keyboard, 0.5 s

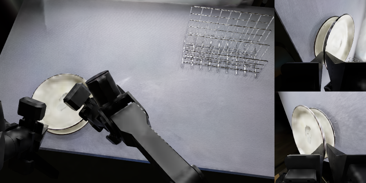R -146 710 296, -58 75 33, 64 67 -39, 4. L -251 701 253, 27 78 57, 26 -63 73, 3. Camera 772, -1 89 46, 100 1 0

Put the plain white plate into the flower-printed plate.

R> d1 f11 x4 L> f10 x3
